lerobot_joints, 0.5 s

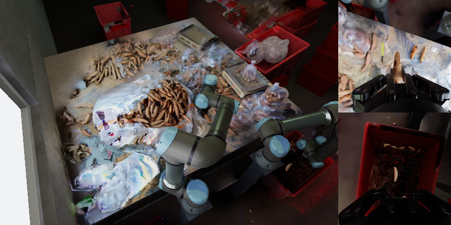R joints -21 -17 105 -179 -91 -34, -65 -816 414, 0 1 -100, 97 23 0, 61. L joints 39 -88 104 -106 -92 -69, 401 -14 996, -3 -1 -100, -32 95 1, 29. Camera -203 563 2071, 54 -28 -80, -46 -89 0
{"right_j1.pos": -21.4, "right_j2.pos": -16.9, "right_j3.pos": 105.2, "right_j4.pos": -178.6, "right_j5.pos": -90.6, "right_j6.pos": -34.0, "right_grip.pos": 69, "left_j1.pos": 38.8, "left_j2.pos": -88.1, "left_j3.pos": 104.2, "left_j4.pos": -105.8, "left_j5.pos": -92.1, "left_j6.pos": -69.4, "left_grip.pos": 33}

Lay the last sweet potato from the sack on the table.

{"right_j1.pos": -21.4, "right_j2.pos": -16.9, "right_j3.pos": 105.2, "right_j4.pos": -178.6, "right_j5.pos": -90.6, "right_j6.pos": -34.0, "right_grip.pos": 69, "left_j1.pos": 31.2, "left_j2.pos": -89.9, "left_j3.pos": 124.6, "left_j4.pos": -123.5, "left_j5.pos": -96.4, "left_j6.pos": -72.1, "left_grip.pos": 0}
